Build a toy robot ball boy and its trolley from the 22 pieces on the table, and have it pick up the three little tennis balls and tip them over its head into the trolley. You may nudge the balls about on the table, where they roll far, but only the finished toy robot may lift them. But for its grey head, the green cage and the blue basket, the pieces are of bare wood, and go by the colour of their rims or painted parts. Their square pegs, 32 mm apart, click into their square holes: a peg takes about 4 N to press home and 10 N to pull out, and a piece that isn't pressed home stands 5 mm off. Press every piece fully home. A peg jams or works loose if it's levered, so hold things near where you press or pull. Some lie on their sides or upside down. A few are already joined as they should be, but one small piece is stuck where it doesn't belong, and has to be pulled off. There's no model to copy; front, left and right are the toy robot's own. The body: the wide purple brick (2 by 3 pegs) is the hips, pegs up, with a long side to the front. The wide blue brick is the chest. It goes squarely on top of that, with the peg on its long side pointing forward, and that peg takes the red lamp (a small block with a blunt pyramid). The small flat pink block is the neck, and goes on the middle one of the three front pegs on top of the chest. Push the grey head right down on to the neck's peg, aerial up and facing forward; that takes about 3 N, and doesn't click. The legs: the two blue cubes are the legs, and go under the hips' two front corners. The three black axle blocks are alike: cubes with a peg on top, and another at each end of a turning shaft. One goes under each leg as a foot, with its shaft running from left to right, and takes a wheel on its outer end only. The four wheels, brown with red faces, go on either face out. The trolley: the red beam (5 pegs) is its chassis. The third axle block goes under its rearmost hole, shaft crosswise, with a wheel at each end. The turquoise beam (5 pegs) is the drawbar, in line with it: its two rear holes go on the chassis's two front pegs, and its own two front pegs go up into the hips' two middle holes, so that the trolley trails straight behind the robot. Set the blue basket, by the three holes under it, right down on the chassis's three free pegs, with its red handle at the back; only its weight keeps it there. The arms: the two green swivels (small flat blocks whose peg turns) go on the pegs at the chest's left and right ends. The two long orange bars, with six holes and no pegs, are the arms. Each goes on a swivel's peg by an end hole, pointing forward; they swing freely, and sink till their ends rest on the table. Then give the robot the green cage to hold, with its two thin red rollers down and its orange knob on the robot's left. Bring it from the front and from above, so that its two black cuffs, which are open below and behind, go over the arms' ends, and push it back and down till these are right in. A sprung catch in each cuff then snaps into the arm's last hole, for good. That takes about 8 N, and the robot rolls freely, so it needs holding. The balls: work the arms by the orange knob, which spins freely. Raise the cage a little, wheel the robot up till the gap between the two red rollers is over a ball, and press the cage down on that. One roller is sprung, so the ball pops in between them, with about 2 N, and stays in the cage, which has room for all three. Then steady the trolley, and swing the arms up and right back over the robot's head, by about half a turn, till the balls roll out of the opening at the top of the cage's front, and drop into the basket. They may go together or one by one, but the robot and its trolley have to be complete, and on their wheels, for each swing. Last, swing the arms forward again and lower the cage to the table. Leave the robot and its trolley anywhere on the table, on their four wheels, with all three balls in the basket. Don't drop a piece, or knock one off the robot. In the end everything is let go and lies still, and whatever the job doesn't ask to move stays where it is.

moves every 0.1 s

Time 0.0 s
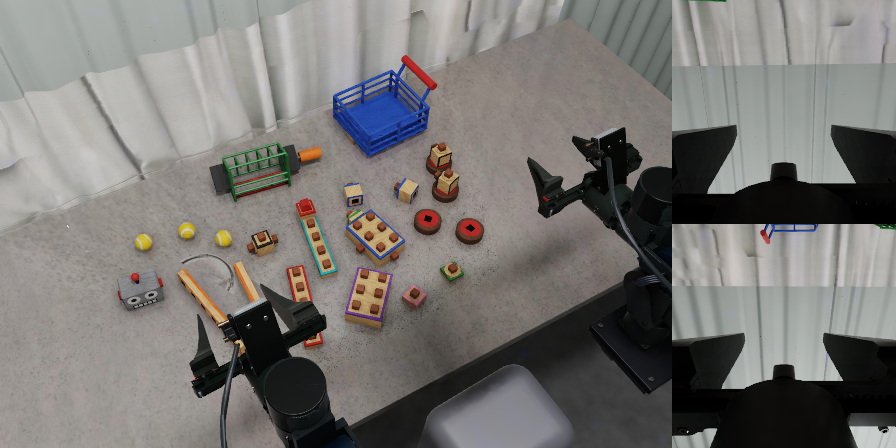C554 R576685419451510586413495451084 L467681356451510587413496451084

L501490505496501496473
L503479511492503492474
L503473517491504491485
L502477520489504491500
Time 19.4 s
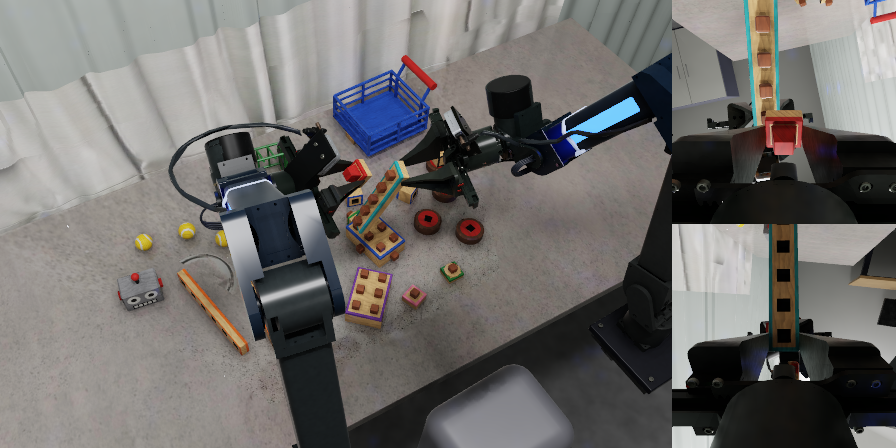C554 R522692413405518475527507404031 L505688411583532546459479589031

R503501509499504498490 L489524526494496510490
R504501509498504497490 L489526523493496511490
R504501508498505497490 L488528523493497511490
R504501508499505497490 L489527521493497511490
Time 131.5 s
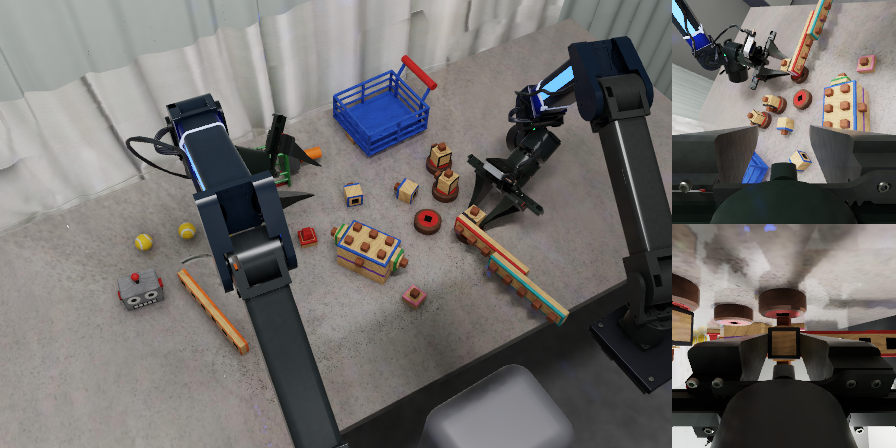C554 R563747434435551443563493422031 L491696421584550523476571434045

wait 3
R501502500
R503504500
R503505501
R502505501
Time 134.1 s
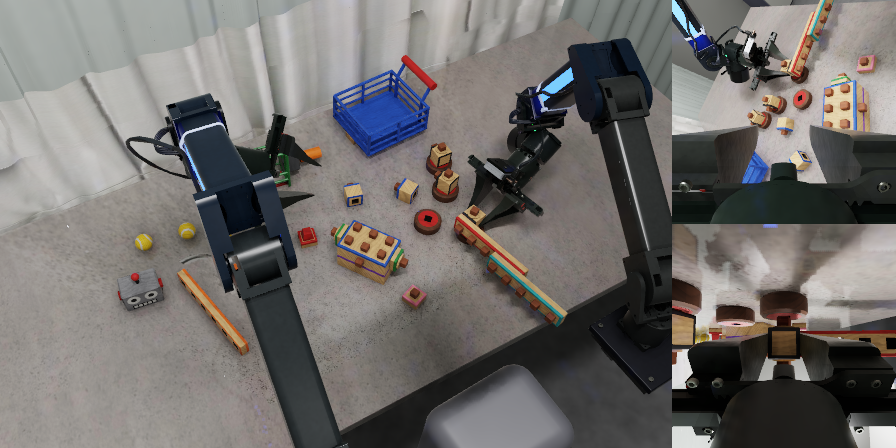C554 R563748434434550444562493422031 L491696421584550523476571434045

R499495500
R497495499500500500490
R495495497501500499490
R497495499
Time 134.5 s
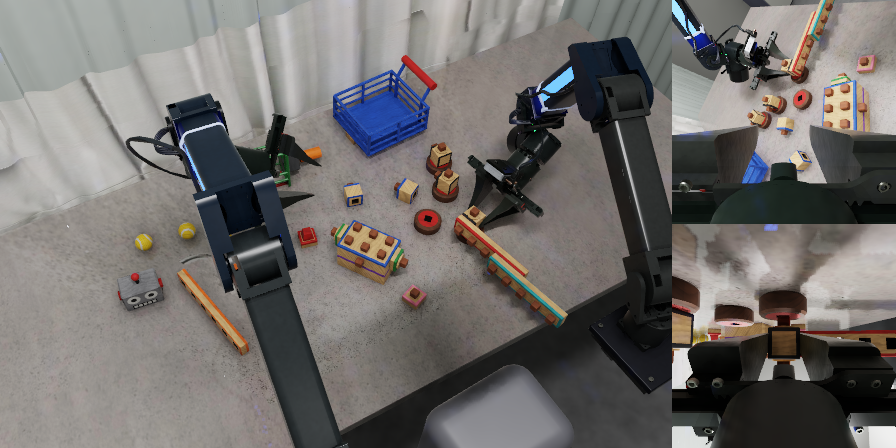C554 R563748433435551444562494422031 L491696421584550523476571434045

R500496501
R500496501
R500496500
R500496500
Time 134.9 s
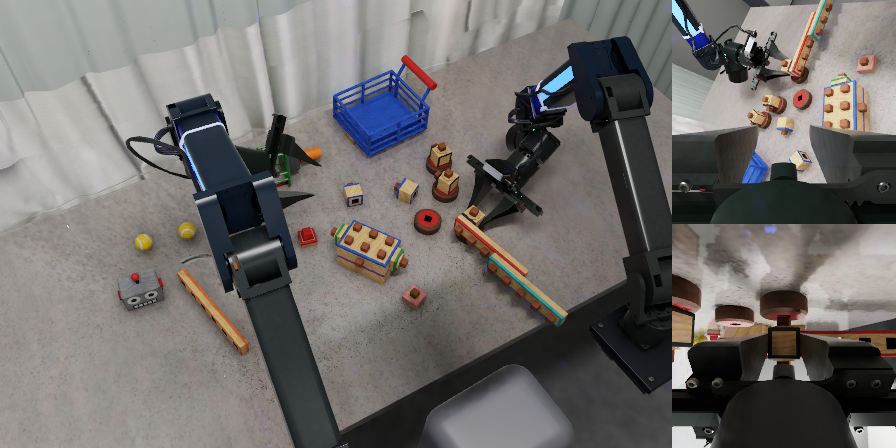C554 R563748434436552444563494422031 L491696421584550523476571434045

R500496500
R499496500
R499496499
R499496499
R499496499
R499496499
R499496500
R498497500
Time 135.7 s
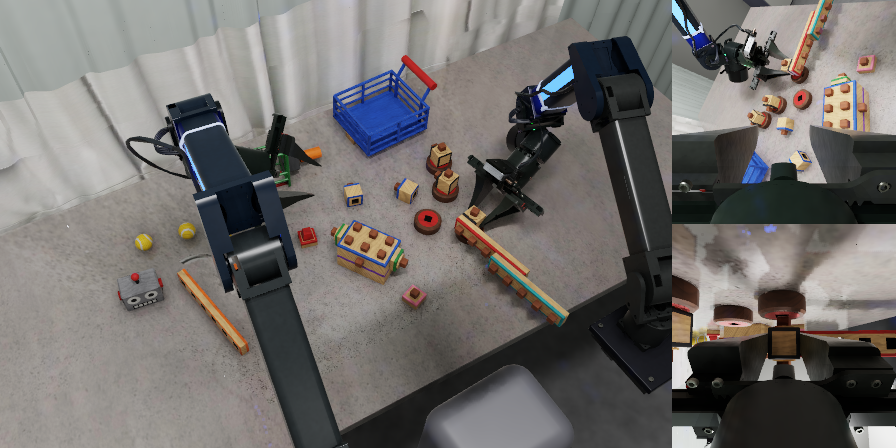C554 R563747433436552443563493422031 L491696421584550523476571434045

R498498501
R498498501
R498498501
R499498500
hold
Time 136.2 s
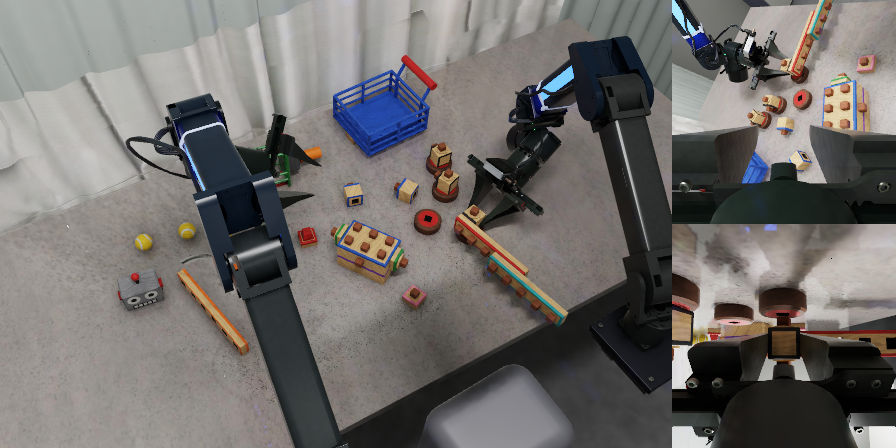C554 R563747434435551444562493422031 L491696421584550523476571434045

hold
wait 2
R499489501499500499490
R498478501499501498490
R495475501498505494490
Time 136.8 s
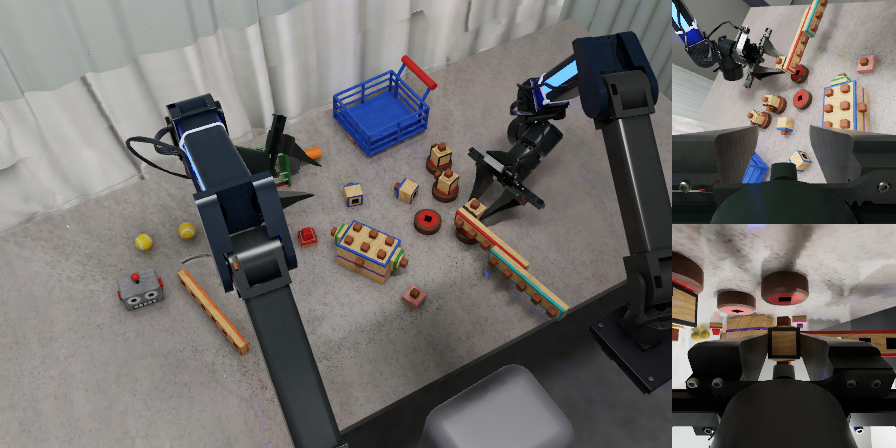C554 R563741434435552444561492421031 L491696421584550523476571434045

R492478501497507492490
R489484504496510490490
R488487505496513488490
R487488506495515488490
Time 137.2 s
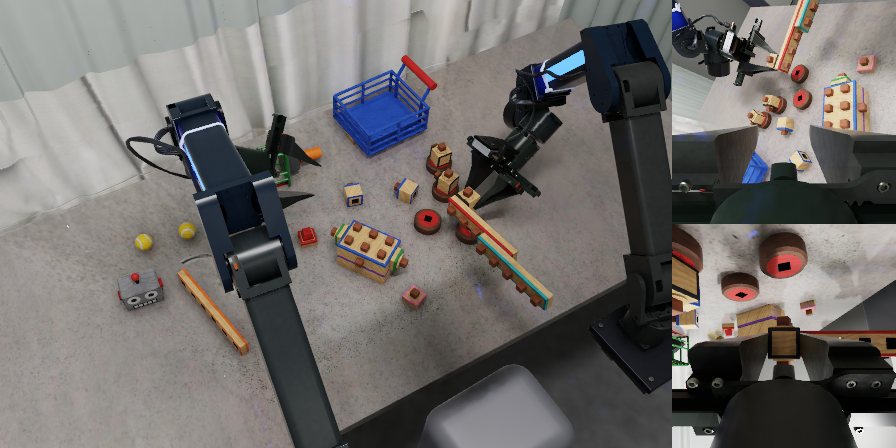C554 R559733434435558450549481415031 L491696421584550523476571434045

R486488506495515489490
R486488506495516490490
R486487506496516491490
R486485507496517492490
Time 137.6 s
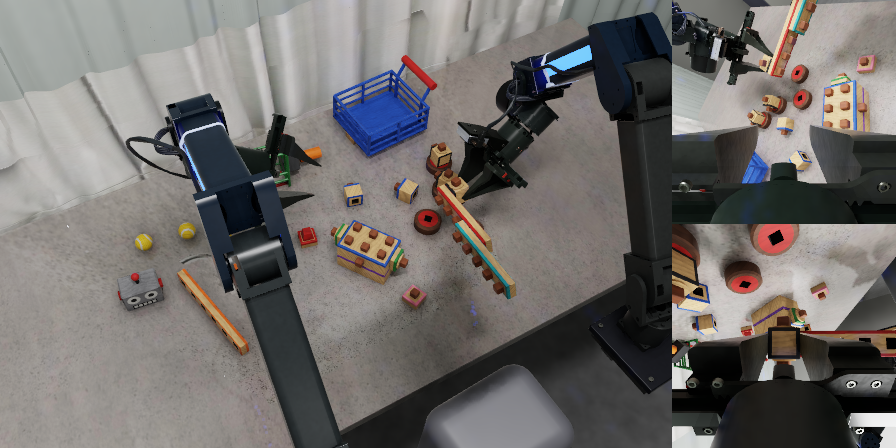C554 R554727434434563458529469409031 L491696421584550523476571434045

R486485507496517492490
R485484506495518494490
R485484505495518495490
R485483505495518496490
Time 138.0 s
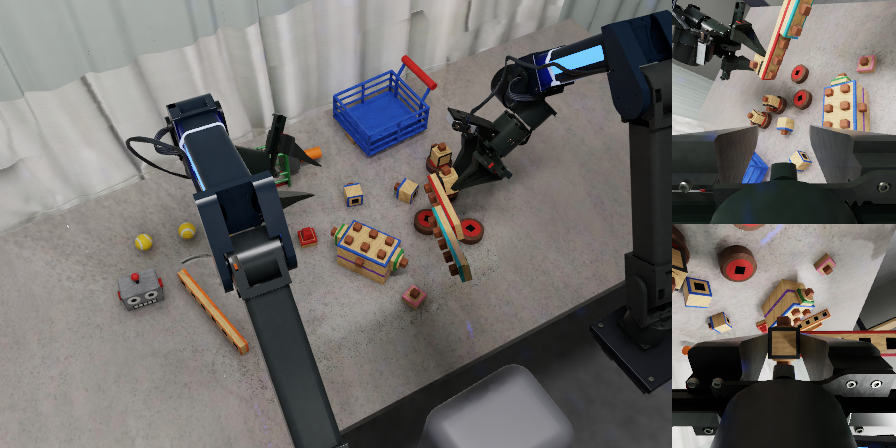C554 R549720433432566467506460409031 L491696421584550523476571434045

R485481506496517497490
R485480505496517498490
R485480505495518499490
R485479504495518500490
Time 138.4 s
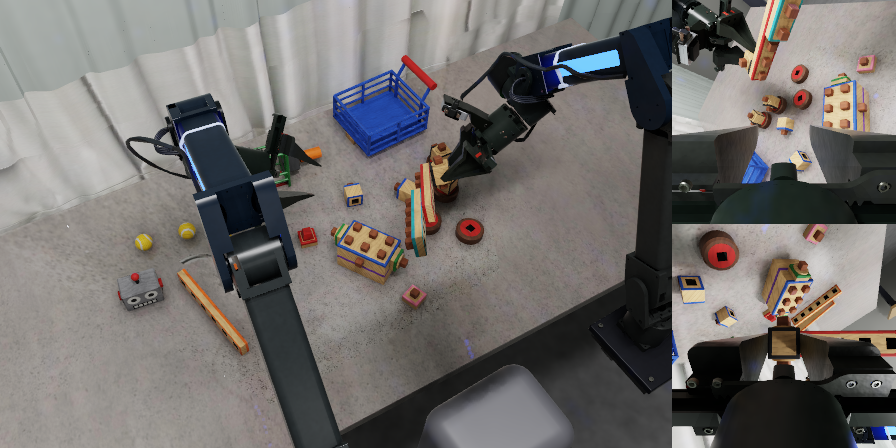C554 R544712431429566475485451414031 L491696421584550523476571434045

R484478504495518502490
R484476504495517503490
R485475503494517504490
R485474502494517505490
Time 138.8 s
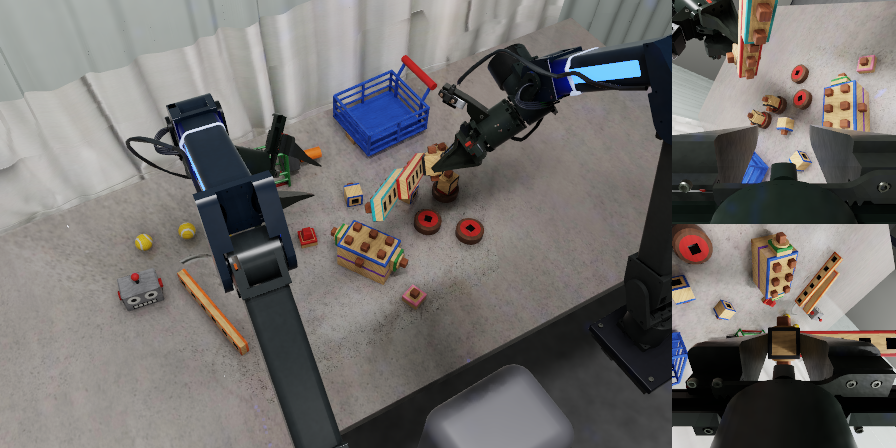C554 R539704428424563484467441426031 L491696421584550523476571434045

R485473501494516506490
R485472501494516507490
R486471500493516507490
R486470499492515508490
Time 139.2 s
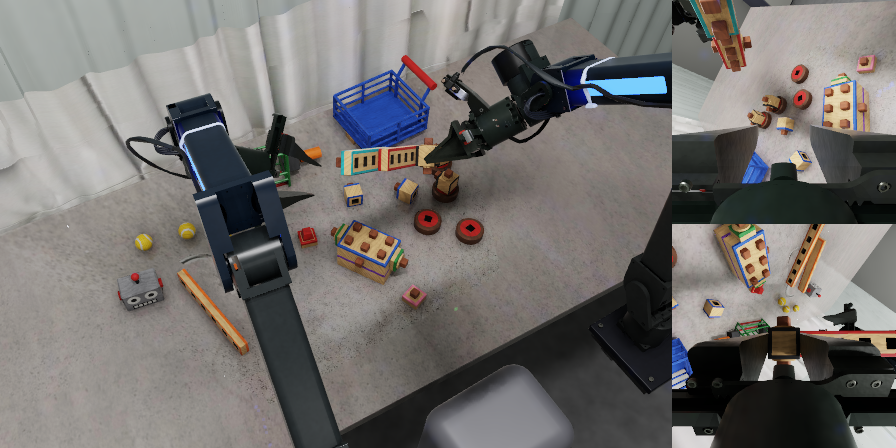C554 R534695424419557491457430443031 L491696421584550523476571434045

R487469498493514509490
R488469497492514510490
R488468496492513511490
R489467495491512512490
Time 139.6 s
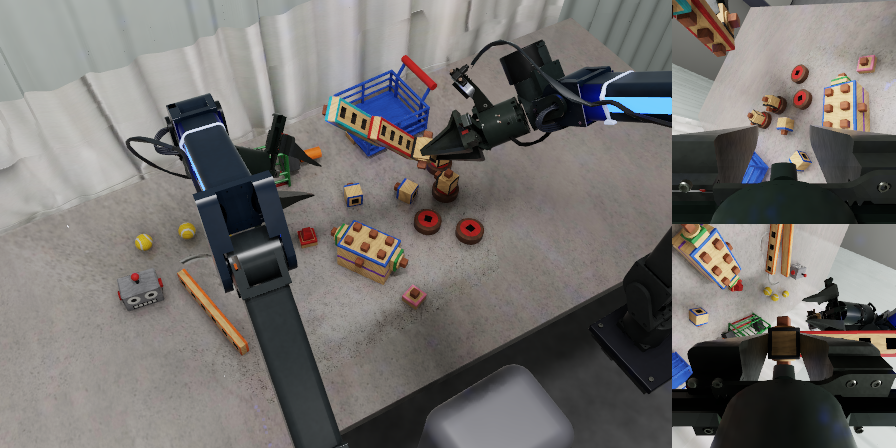C554 R531686419413549496455418463031 L491696421584550523476571434045

R489466494491512512490
R490465493491511513490
R492465493491510514490
R493465492490509514490
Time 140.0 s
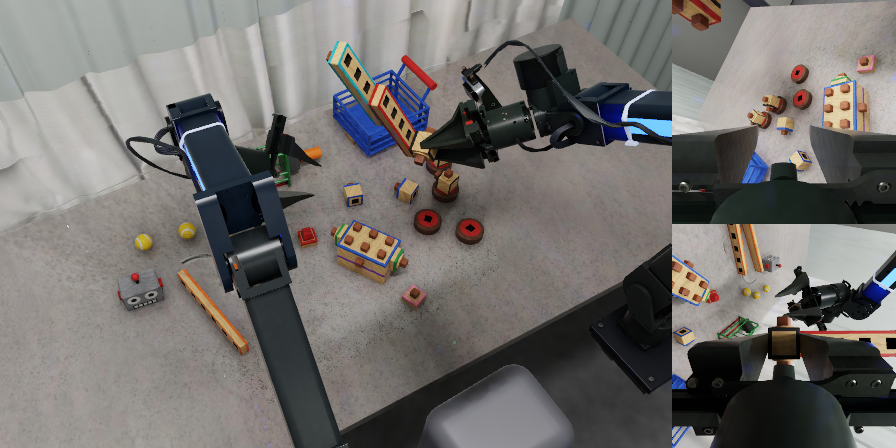C554 R529676414408539499462409486031 L491696421584550523476571434045

R494464490489508514490
R495463488489507515490
R496464487488507515490
R498464486488505515490
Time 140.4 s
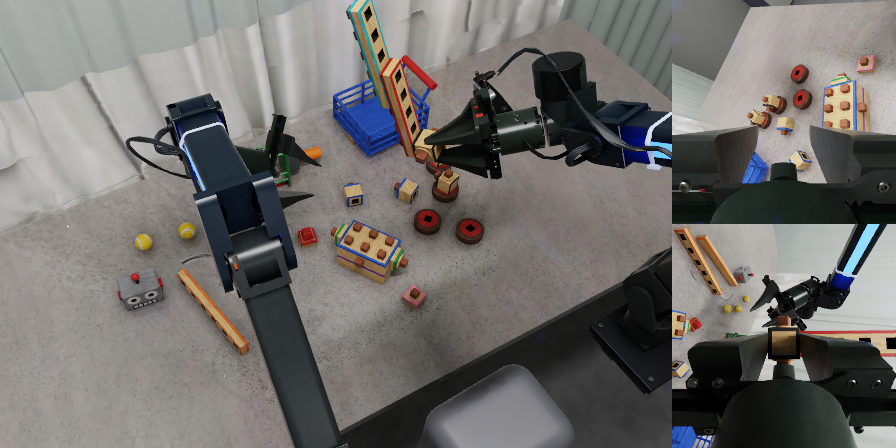C554 R529667407404526499474404510031 L491696421584550523476571434045

R499464486488505516490
R501464485488504516490
R502464485488503516490
R503464484488502515490
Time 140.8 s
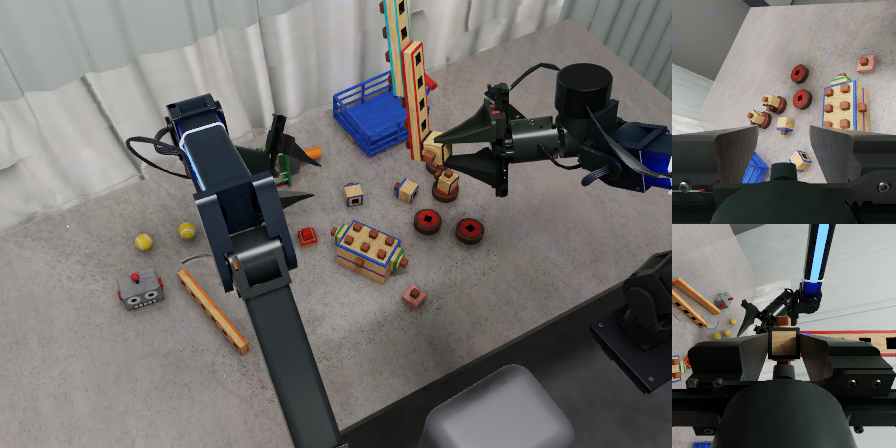C554 R531658399401513498487407533031 L491696421584550523476571434045

R504465483487501515490
R506466483487500515490
R508467482487499516490
R509468481487498515490
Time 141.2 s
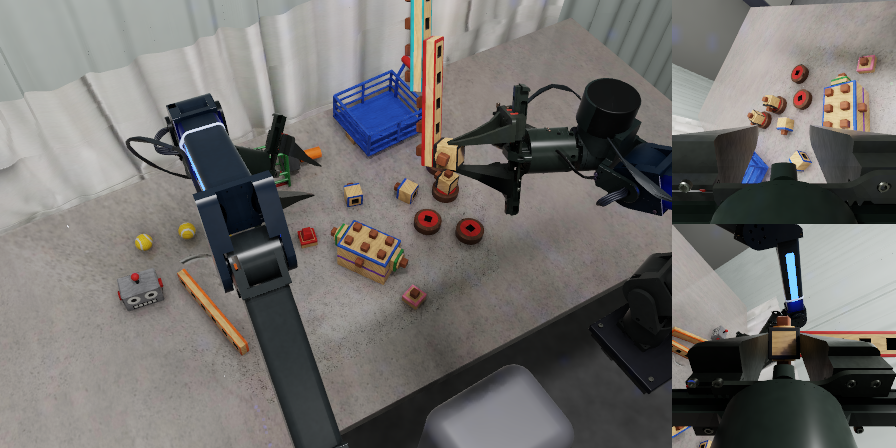C554 R534651392400499494497416555031 L491696421584550523476571434045

R510467480487497515490
R510469482489497514490
R510472485491498513490
R509475489494498512490
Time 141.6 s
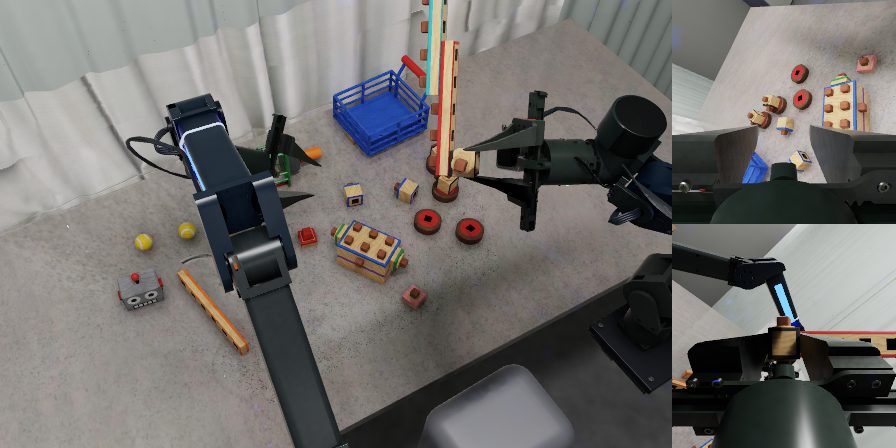C554 R538646385401488489501429571031 L491696421584550523476571434045

R506479495498500509490
R506480496500500509490
R506481495500500509490
R507481494500500509490
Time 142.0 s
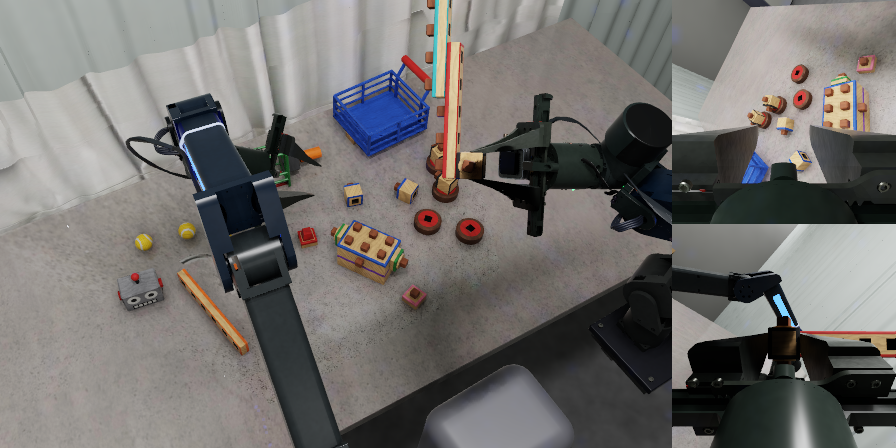C554 R539644383402484487501435576031 L491696421584550523476571434045

R507480494500500508490
R506481495500500508490
R506482495500500508490
R506483496501501508490
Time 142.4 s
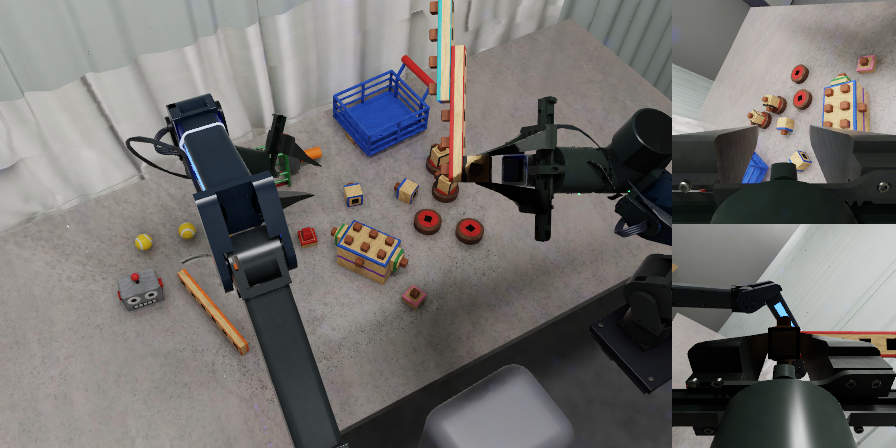C554 R541643381403481486500441580031 L491696421584550523476571434045

R505483498503502508490
R504484500505502507490
R503485502505503507490
R503485502505503506490
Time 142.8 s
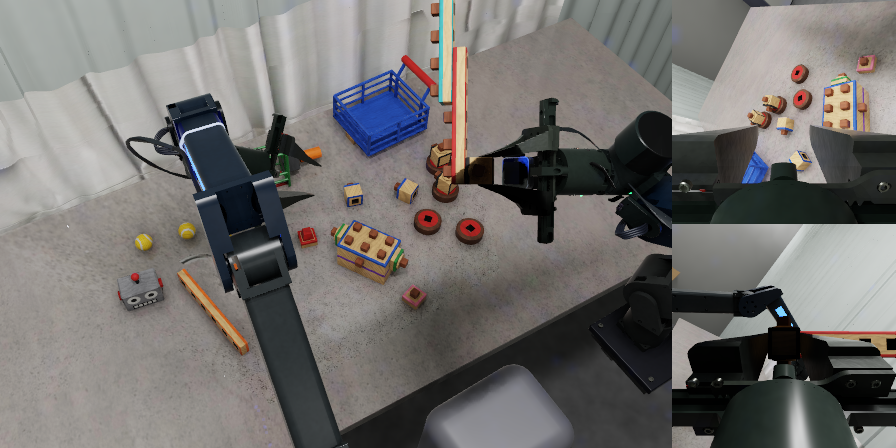C554 R541643380403480485499442581031 L491696421584550523476571434045

R503485502505503506490
R503485502505503506490
R503487502505503505490
R502492502503502504490
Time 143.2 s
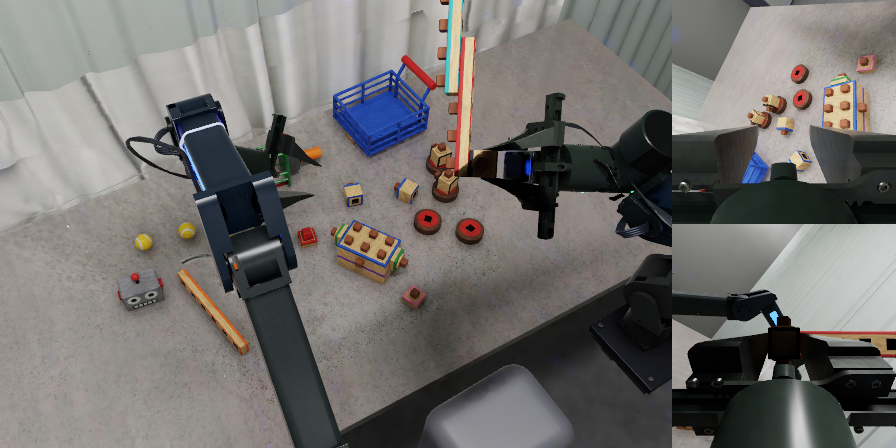C554 R542639380404476486503439579031 L491696421584550523476571434045

R501496501502502502490
hold
hold
hold
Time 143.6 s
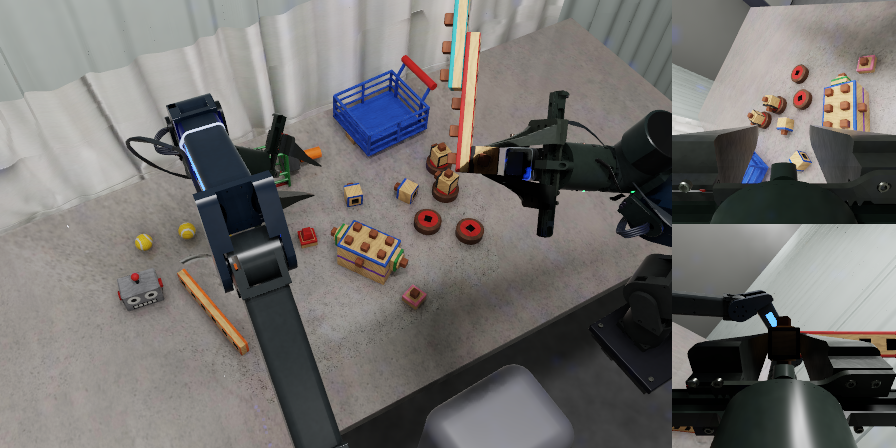C554 R542639380404475487506438578031 L491696421584550523476571434045

hold
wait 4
R494505509507503497490
R489511517514506494490
R488515521518508492490
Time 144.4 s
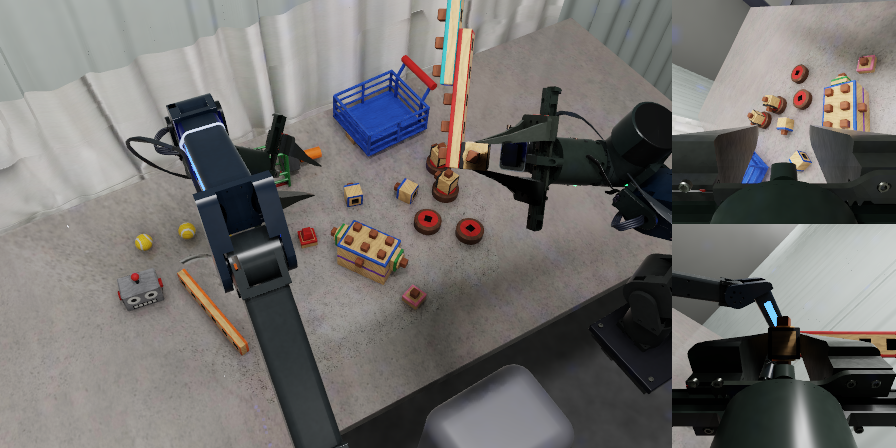C554 R539641384402481490506430571031 L491696421584550523476571434045

R489515521519507492490
R490516521519506492490
R490517521519505491490
R491517520520504491490
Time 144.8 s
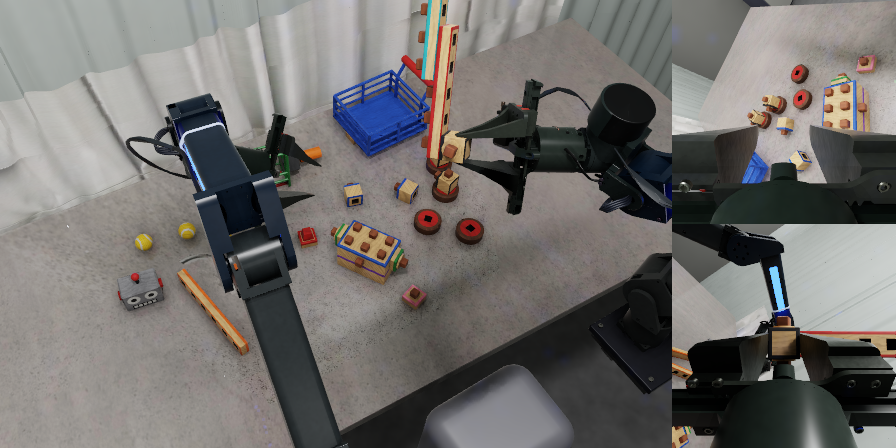C554 R535647392400493496503415553031 L491696421584550523476571434045

R492518520520504491490
R493519520520502491490
R494519521520502490490
R495520520520500490490
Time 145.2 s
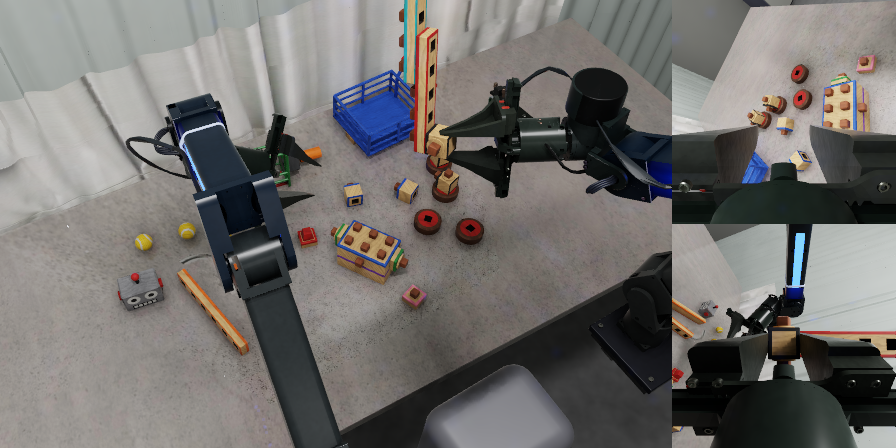C554 R531655400400506500494405531031 L491696421584550523476571434045

R496520520520499490490
R497522520519498490490
R498522518519497490490
R499522517519496490490
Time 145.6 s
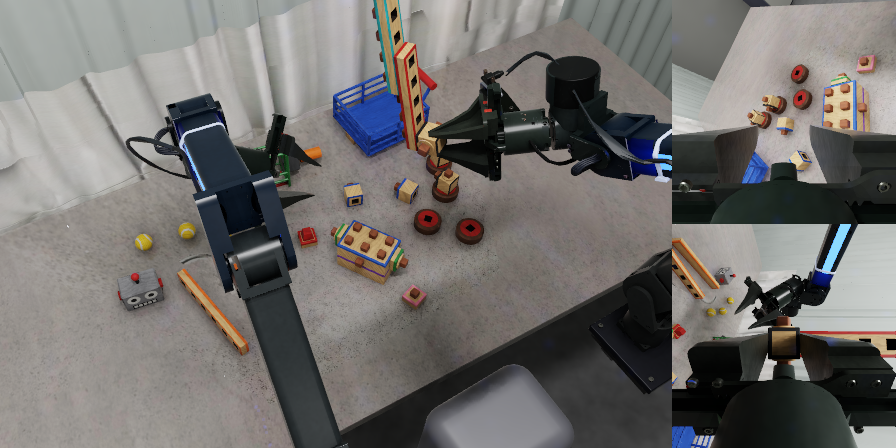C554 R529664407402520502480402508031 L491696421584550523476571434045

R499522517519495490490
R500523517518494491490
R501524517518493491490
R502523515517492491490
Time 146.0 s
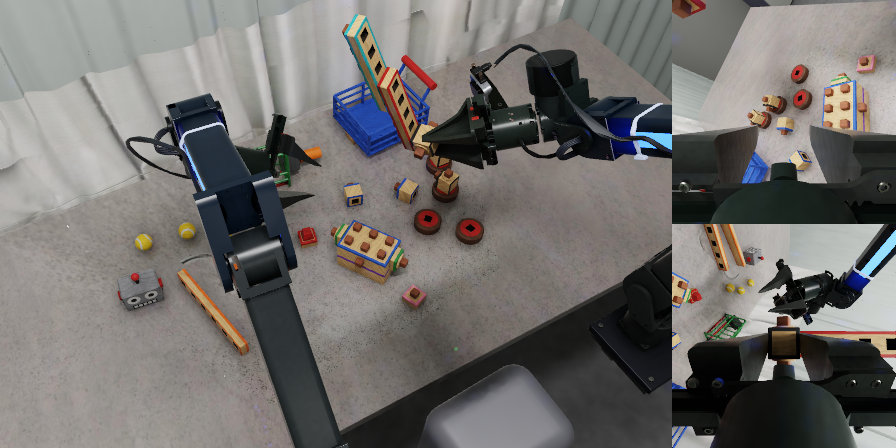C554 R529674414405532503468406485031 L491696421584550523476571434045

R503523514517491491490
R504524513516490492490
R505524513515489492490
R506524511514488493490
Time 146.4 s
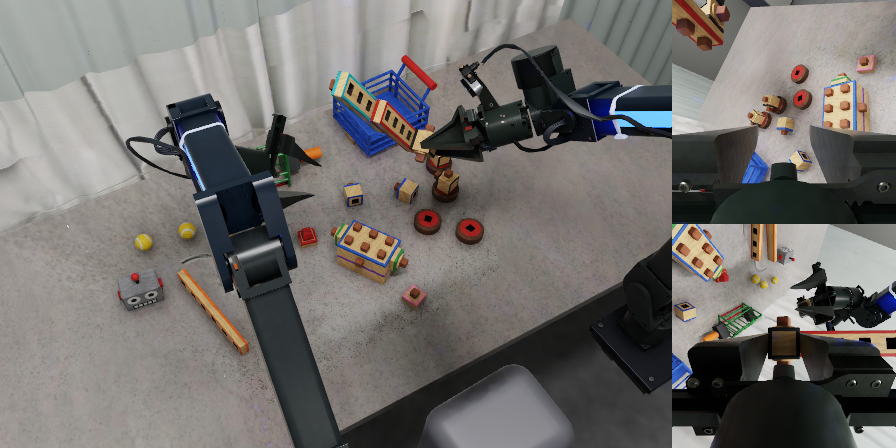C554 R531684420410543501460416463031 L491696421584550523476571434045

R506523509514488494490
R506523508513487495490
R507523508512487495490
R508523507511486495490
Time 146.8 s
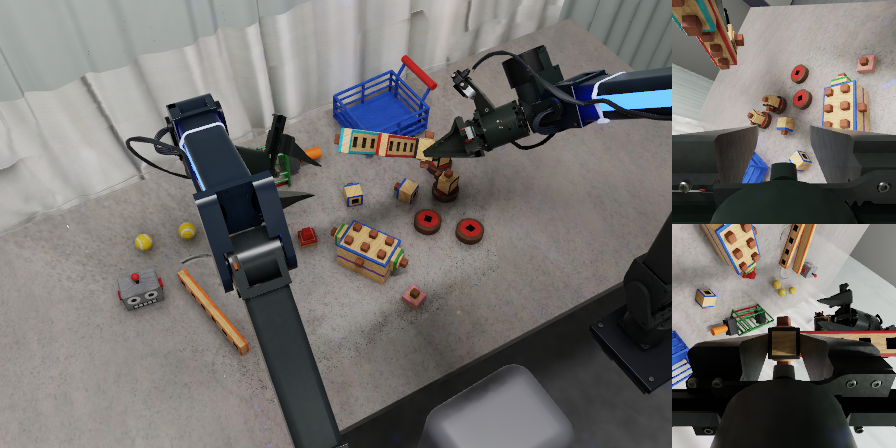C554 R534694425414552497459429443031 L491696421584550523476571434045

R508523506511485496490
R508523504510485497490
R509522503509485498490
R509521502508484499490
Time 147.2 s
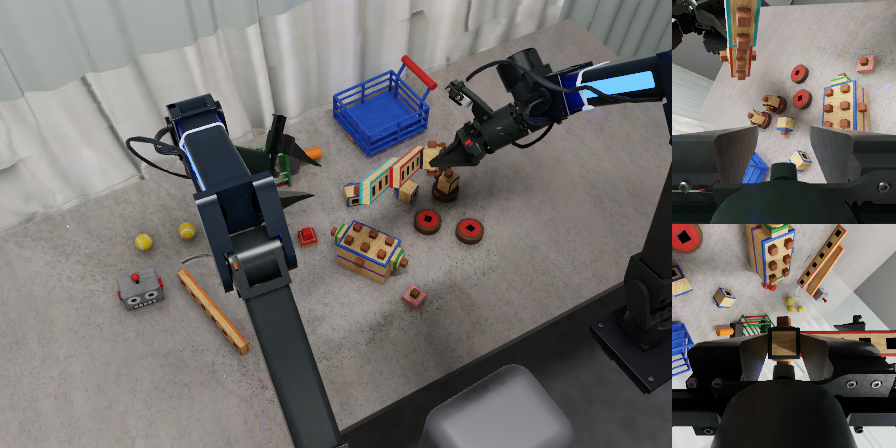C554 R538704429419558492466442426031 L491696421584550523476571434045

R510521501508484500490
R510521499507484501490
R510520498506484502490
R510519497506484503490
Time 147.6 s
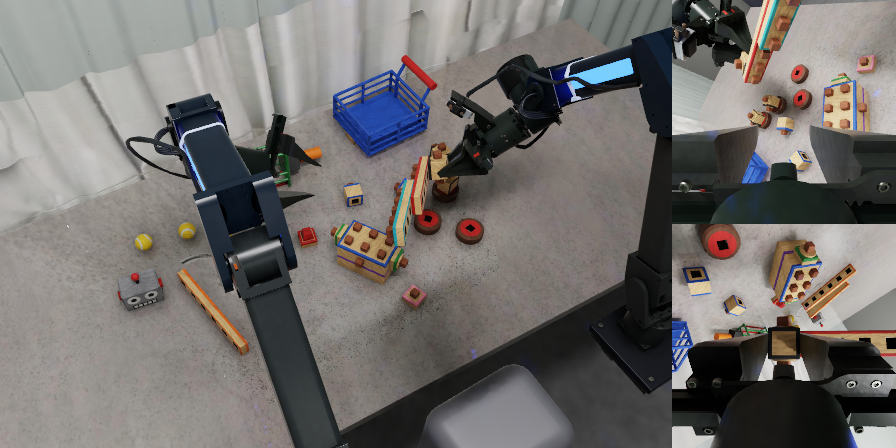C554 R543713432423562485480454413031 L491696421584550523476571434045

R510518496505484503490
R510518496505484504490
R510517495504485505490
R510517493503485506490
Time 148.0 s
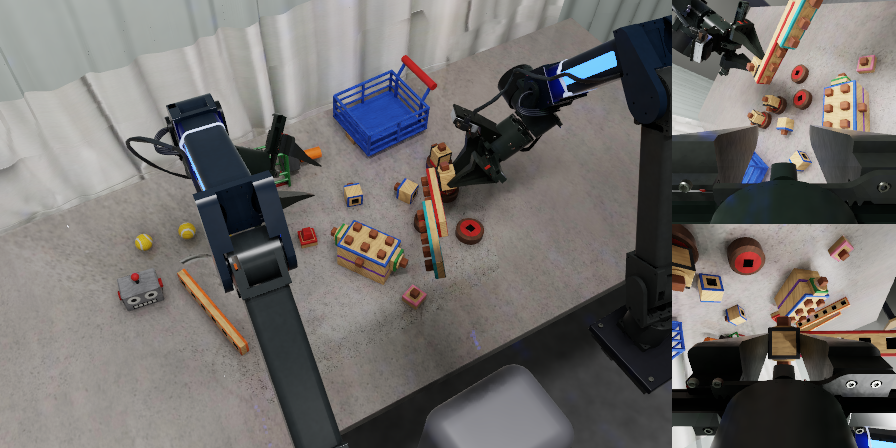C554 R549722434427564478498465406031 L491696421584550523476571434045

R510516493503485507490
R510516491503485508490
R511515491502486509490
R510513490502486510490
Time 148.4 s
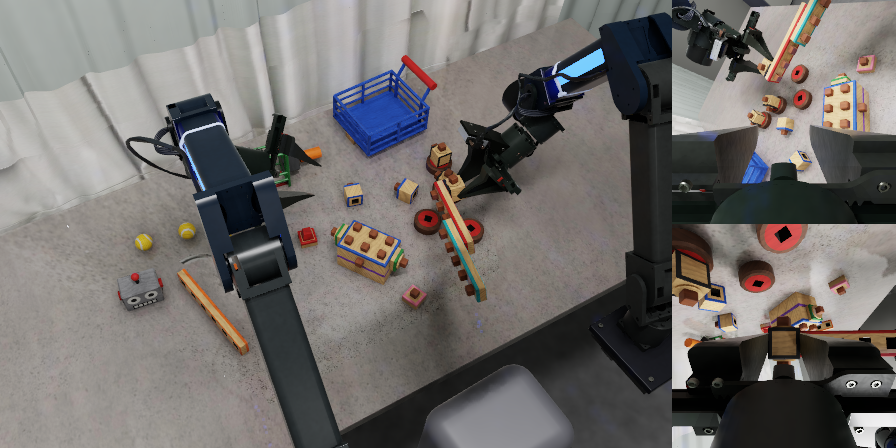C554 R554730435428563470519476405031 L491696421584550523476571434045

R510513490502487510490
R510512489501488511490
R510512488501488511490
R509511488500489512490
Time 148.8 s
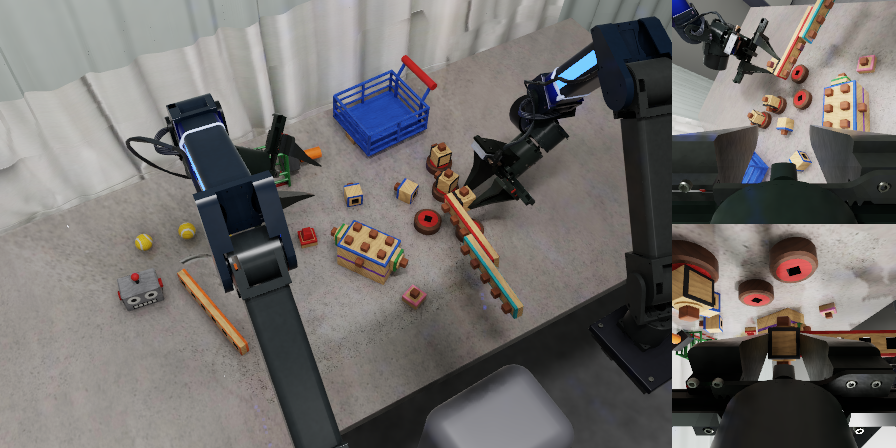C554 R559737435429559463538488408031 L491696421584550523476571434045

R508511488500490512490
R505504489497495509490
R503503490496498506490
R502504492495499505490
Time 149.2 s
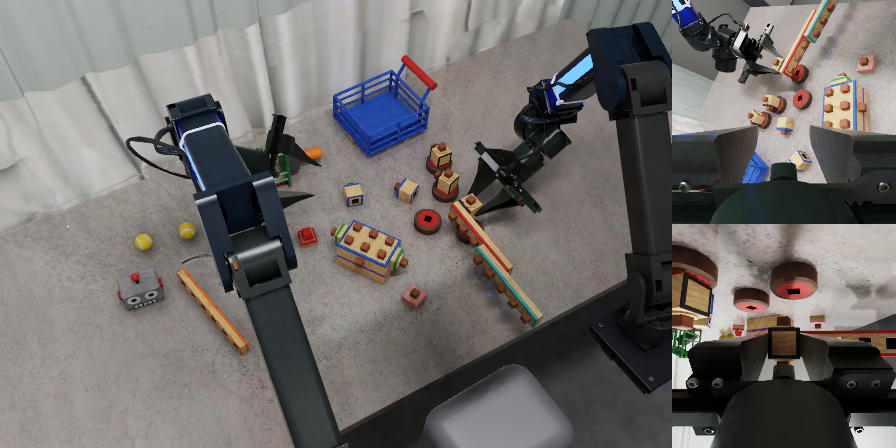C554 R561741435428556459548497412031 L491696421584550523476571434045

R503506491494500505490
R502503491493501504490
R501501492492502503490
R500501492492503502490
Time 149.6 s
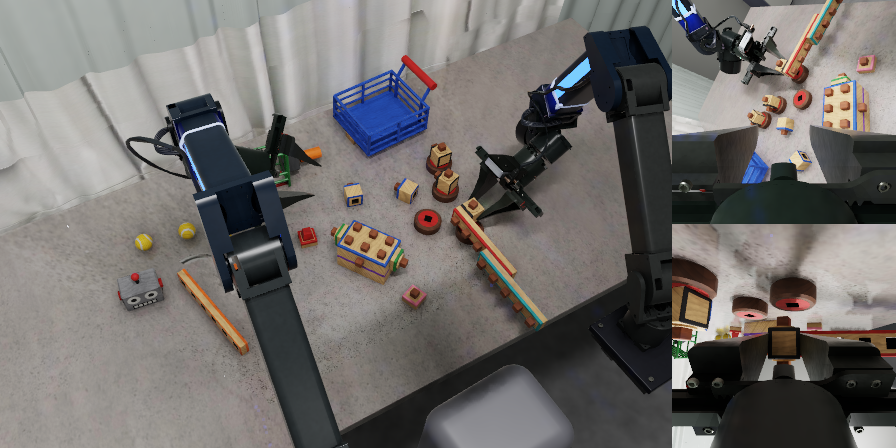C554 R562744435428555458550500414031 L491696421584550523476571434045

R500502492492503502490
R500504493492503502490
R501504493493503502490
R500500493493503502490
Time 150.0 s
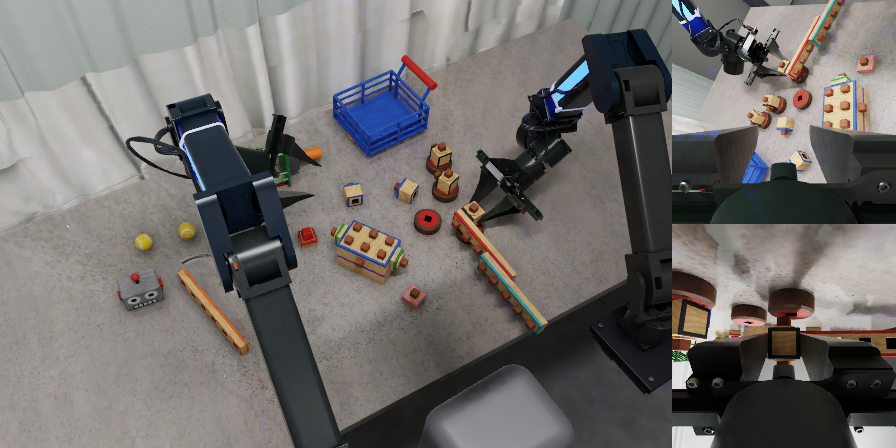C554 R563747435428555458550500414031 L491696421584550523476571434045

R499498492492503502490
R499497492492503502490
R499496491492503502490
R499496491492503501490
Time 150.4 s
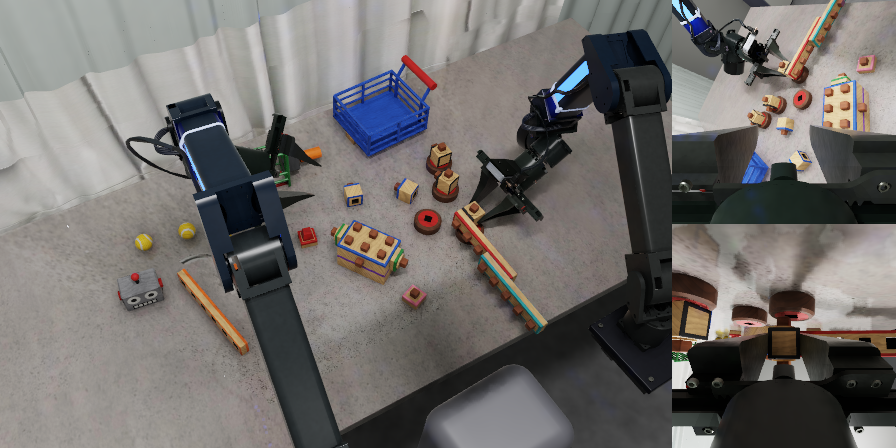C554 R563747435428555458550500414031 L491696421584550523476571434045

R498496491492503501490
R498497494493502501490
R499498496495502501490
R500498497
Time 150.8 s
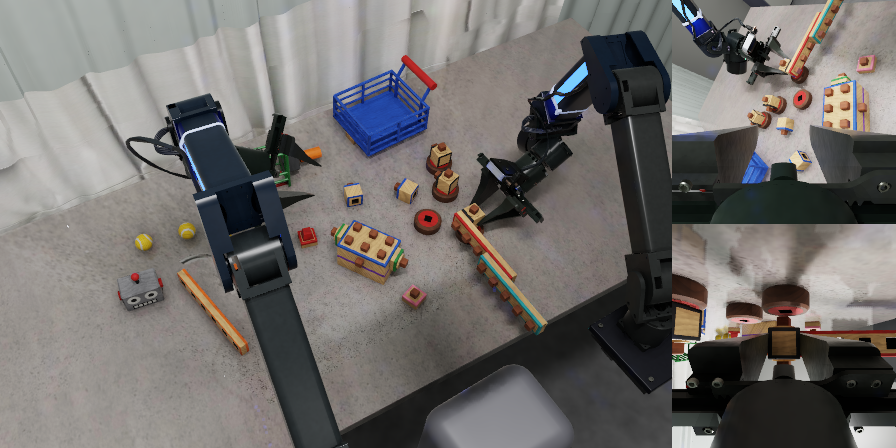C554 R563746433426551456549495413031 L491696421584550523476571434045

hold
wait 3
R501501501
R503502500
R502503500
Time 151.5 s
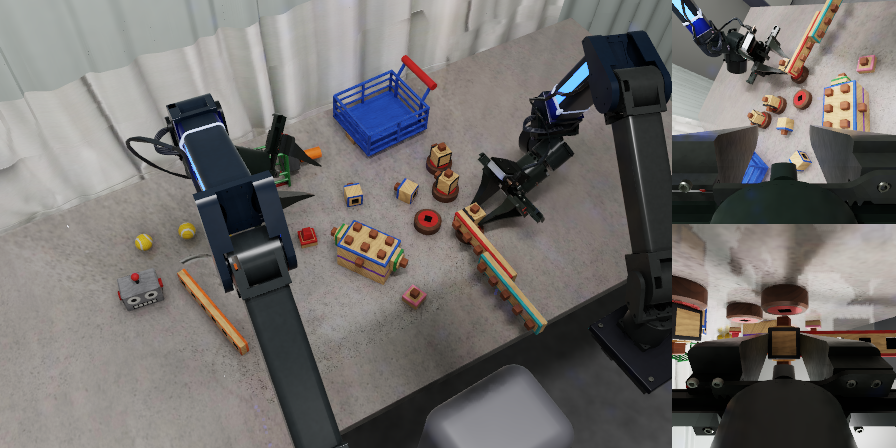C554 R563746434426551456548495412031 L491696421584550523476571434045

R501505499
R500505499
R500505499
R500505500
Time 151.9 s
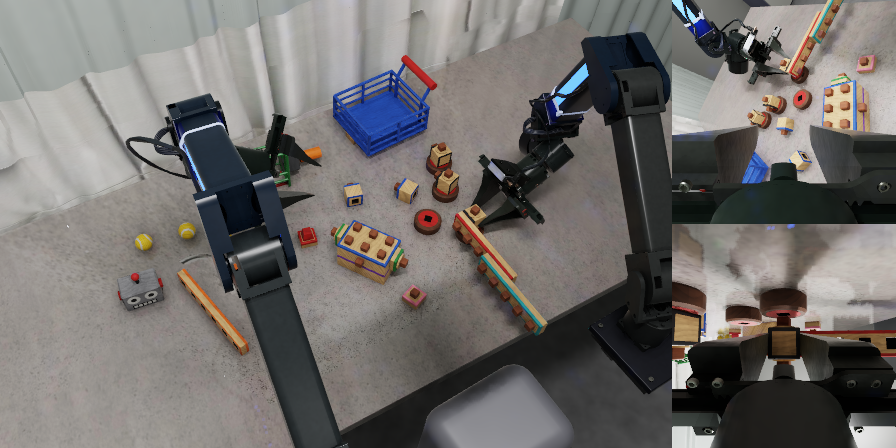C554 R563747433426550456548494412031 L491696421584550523476571434045

R500505500
R500504500
R500504500
R500503500
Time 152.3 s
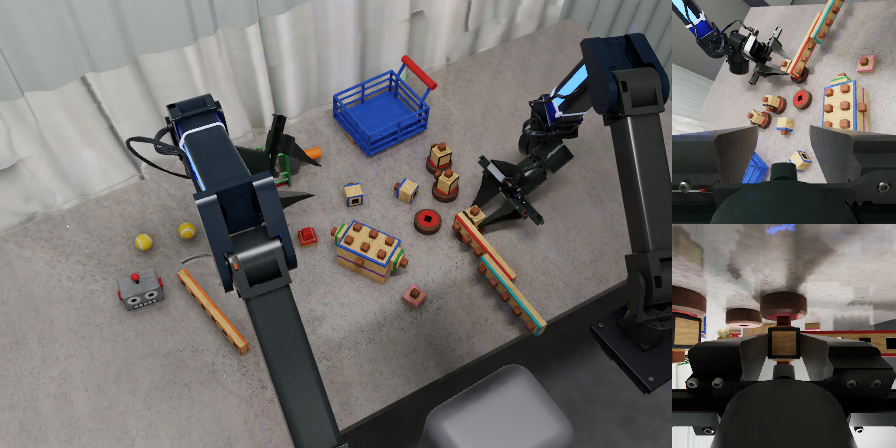C554 R563748433426550456548494412031 L491696421584550523476571434045

R500503500
R500502499
R500502499
hold
hold
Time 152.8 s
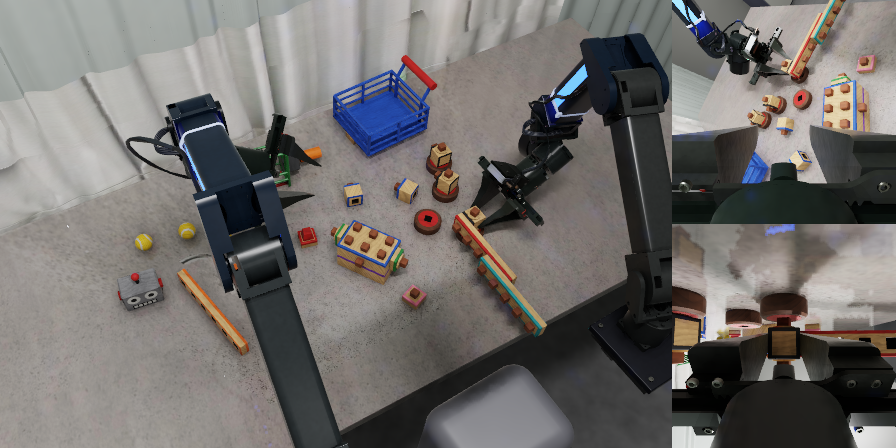C554 R563748433426551456548494412031 L491696421584550523476571434045

hold
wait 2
R501503500
R501505500500499499490
R503508500501498498490
